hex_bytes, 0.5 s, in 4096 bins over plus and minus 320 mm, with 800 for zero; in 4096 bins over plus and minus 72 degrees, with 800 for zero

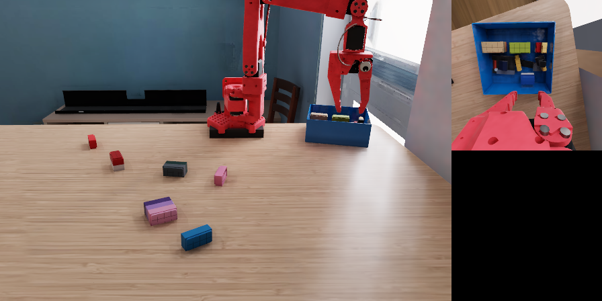R 208 168 599, 0 100 0, 96 0 -28, 28. Camera 238, 0 38 92, 100 0 0

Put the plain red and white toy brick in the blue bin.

57E7807FF803802928B53
